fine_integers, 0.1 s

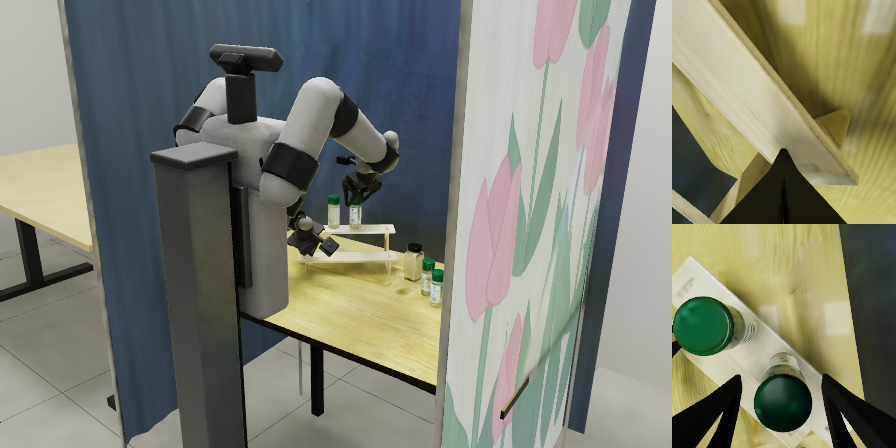R 547 142 197, 4 43 -90, 100 -10 0, 60. L 400 194 61, 46 21 -86, -89 6 -45, 0. Camera -861 -931 768, 73 59 -34, 63 -78 0
54718,14191,19673,-20769,-18829,-4654,5957,40038,19437,6122,-18545,18722,-2418,0

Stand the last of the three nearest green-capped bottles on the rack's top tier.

54109,11996,20761,-20772,-18838,-4652,6041,39538,19333,5635,-18718,18901,-2333,0
